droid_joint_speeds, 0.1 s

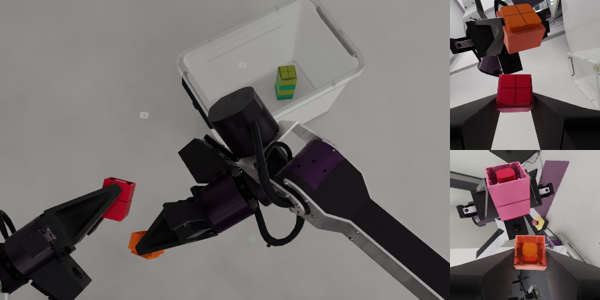R joints 43 99 98 -50 -56 36, 196 92 333, -32 84 -44, 30 -35 -89, 30. L joints -4 56 27 53 55 91, 255 131 362, 48 -84 24, 42 -2 -91, 31. Camera 49 11 946, 40 -2 -92, -5 -100 0

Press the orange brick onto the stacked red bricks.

[0.01, 0.05, 0.06, 0.00, 0.01, 0.01, 1.00, 0.00, 0.00, 0.00, 0.00, 0.00, 0.00, 1.00]
